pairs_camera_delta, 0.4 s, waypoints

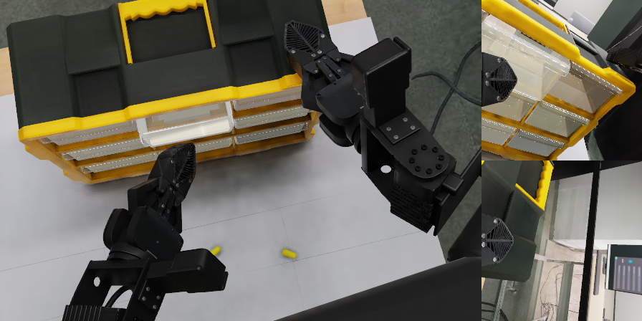R 69 -153 680, -45 -70 56, 87 -48 11, 0. L -74 -11 737, 30 -77 56, 51 62 59, 0. Camera 960, 0 -22 -98

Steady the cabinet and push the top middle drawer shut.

R: position x=+1 y=+3 z=+6 rotation rx=-0.9 ry=+0.6 rz=-0.3 | L: position x=-3 y=-13 z=+3 rotation rx=+0.1 ry=+0.2 rz=-0.2
